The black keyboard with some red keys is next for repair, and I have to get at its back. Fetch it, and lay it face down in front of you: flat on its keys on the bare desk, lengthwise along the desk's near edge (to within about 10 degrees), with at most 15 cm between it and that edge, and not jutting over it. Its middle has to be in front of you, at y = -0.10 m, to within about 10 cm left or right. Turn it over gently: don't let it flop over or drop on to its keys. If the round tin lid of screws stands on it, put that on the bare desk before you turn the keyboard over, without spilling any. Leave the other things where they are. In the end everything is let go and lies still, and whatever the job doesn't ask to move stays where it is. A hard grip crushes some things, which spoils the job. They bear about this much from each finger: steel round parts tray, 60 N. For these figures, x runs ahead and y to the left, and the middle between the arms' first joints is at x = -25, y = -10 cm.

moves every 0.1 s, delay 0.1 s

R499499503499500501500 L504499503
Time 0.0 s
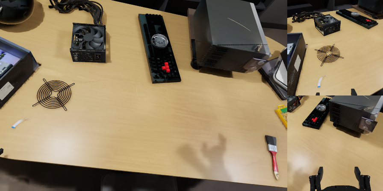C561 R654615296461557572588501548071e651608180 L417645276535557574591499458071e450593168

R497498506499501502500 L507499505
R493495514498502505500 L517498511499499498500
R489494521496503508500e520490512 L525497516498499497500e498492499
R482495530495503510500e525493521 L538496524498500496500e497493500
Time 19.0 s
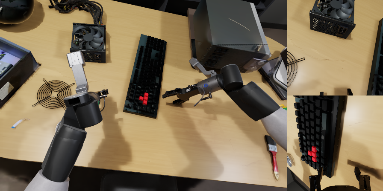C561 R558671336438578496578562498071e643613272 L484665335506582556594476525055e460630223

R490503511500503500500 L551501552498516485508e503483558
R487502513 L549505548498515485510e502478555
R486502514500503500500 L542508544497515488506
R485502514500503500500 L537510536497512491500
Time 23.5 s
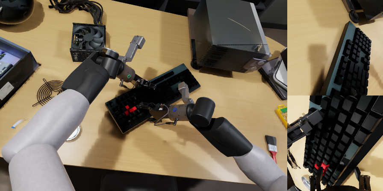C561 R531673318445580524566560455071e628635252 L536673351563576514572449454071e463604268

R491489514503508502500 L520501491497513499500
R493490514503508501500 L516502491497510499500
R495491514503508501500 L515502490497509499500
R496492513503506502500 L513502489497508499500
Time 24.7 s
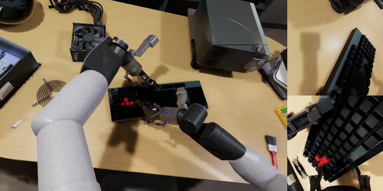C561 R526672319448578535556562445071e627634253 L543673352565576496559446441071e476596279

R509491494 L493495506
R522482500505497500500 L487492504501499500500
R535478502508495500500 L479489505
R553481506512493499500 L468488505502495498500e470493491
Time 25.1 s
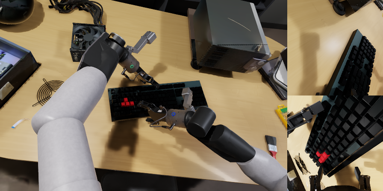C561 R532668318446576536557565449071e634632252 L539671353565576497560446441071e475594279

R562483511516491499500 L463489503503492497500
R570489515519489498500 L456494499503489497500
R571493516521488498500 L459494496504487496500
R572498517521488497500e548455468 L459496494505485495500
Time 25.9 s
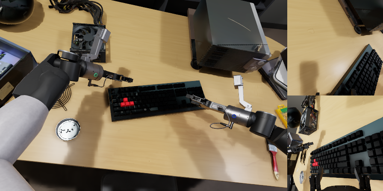C561 R580657333428548551562577516071e671605236 L507665352568566532573446458071e445597255

R566511530518489498500 L462507483504483495500e477506453
R555514533515492498500e487520515 L469510479504484495500e481505454
R545515537512494500500e480527524 L477512476504484494500
R523517536507497502500 L491515475504486495500
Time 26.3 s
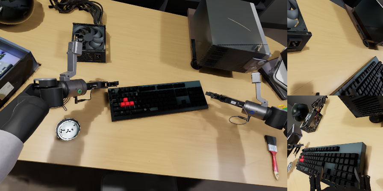C561 R603663345421537548559568544071e669606240 L493667346562557554577442473071e437599237

R507519536504500500500 L502516476503488496500
R490514525 L511513480501492497500
R485511518 L511510485501495498500
R487506510 L509505492501497498500
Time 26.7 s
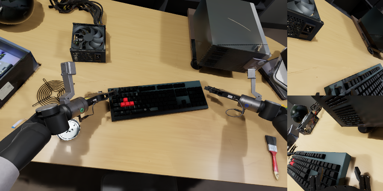C561 R605671357420535549558566548071e660614250 L494672339555551567578440482071e434599228

R490503505 L506504494
R496501503 L504502497
R498501501 L503501498
L502500498
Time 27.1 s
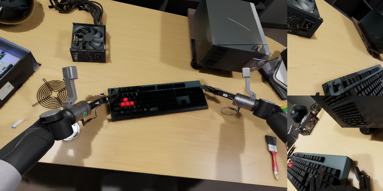C561 R602672358420534549558566548071e658616252 L495673338554551567578439483071e434600227

L502500498
L502501498
L500501499
hold
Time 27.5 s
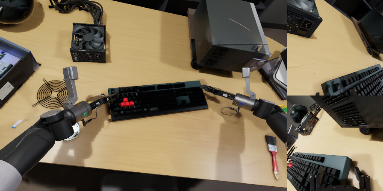C561 R602672358420534549558566548071e658616252 L496673337554550567577439483071e434600227

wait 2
R496500500 L504500501
R492501501 L507501502
R488501500500499501500 L511501502
R488501500 L511501502
R490501499 L511501500
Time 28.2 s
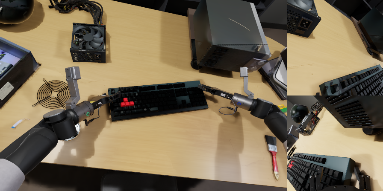C561 R599672358419533549557566549071e657617252 L498674338554550567577439484071e435601228

R491501498 L510500499
R490500496 L511499498
R487500495 L514498498
R486492494502499501500 L516490498501501500500
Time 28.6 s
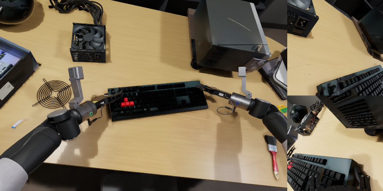C561 R598672359421534550559565548071e657617251 L499674339553551568578440485071e435601228

R485484493503498502500 L518482498503502499500
R487474491510499504500 L519472501511504499500
R490468490516500504500 L519465504518506499500
R492471484518501503500 L520465506521508499500
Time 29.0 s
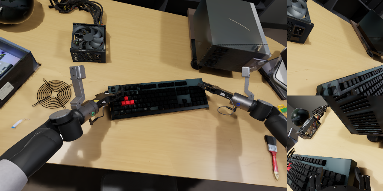C561 R598666358422529556560560553071e660616247 L500668340550547573581445479071e435601228

R493472483518501503500e504505473 L520466509522509499500
R492473482513502502500e505502473 L519469514517510497500e507513504
R492473483509504501500 L519472516513511497500e509514508
R489473482505503500500 L518471518509510496500
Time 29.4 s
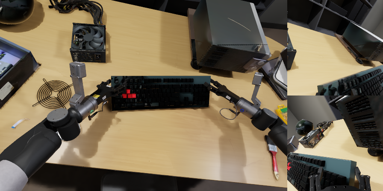C561 R601656355427515567565547560071e663616237 L502657346557529577579455458071e436602228

R488475480501503499500 L517471517505510496500
R486476478500503500500 L516472512503511497500
R484478476500503502500 L514474508502510497500
R483483472502501502500 L512479498503509497500
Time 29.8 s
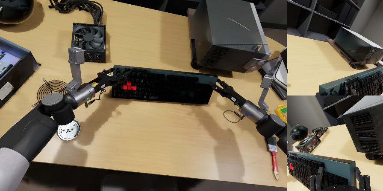C561 R602647350435515574572544554071e669610229 L503649352565524572573456448071e437603232

R483486469504500501500 L512482489506507497500
R483492466508498500500 L511489478510506498500
R484496466512497500500e496504477 L511493470512505497500
R486500466512497500500e493508477 L511498466512504497500
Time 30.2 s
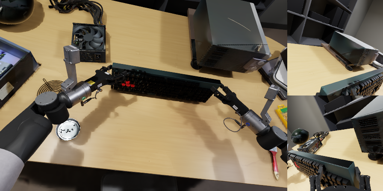C561 R600643340438508578574538555071e672605222 L501645349568516571571462440071e436602230

R487499466511497501500 L511500464511504497500
R487499467509497501500 L511501464509504497500
R488500468507497500500 L511502465507504498500e499504483
R488500471505497500500 L512501468505505498500e499503485
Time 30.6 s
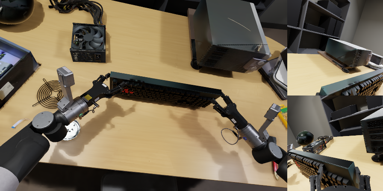C561 R599644329438497578574529560071e670607214 L500645338569504573570471435071e435601224

R488499473504497501500e496500484 L511499471504504497500
R488498475502497501500e496499485 L510499473503504498500
R488498475501497501500 L511499473501504499500
R488498476501497501500 L511500473500504499500
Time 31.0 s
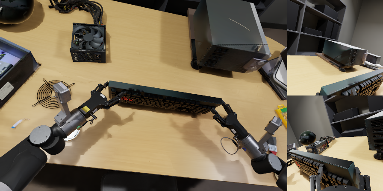C561 R599646320437494578574526562071e669606209 L500646330569501572570473434071e434600219

R489500476 L511501472500504499500
R489501476499497501500 L511503473498504499500
R489502476497497501500 L511503473497504499500
R489502477496497501500 L510504473495504499500
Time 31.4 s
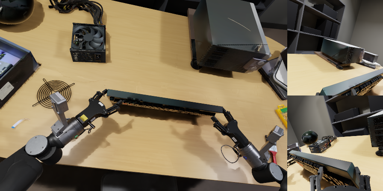C561 R598647313438494578574527561071e670603205 L499647322569501572570473434071e432596215

R488502477495497501500 L510504474494503499500
R489501478493497501500 L511504475493503500500
R489500479492497501500 L511503475492504500500
R489499480491497502500e505482494 L511502476490504499500
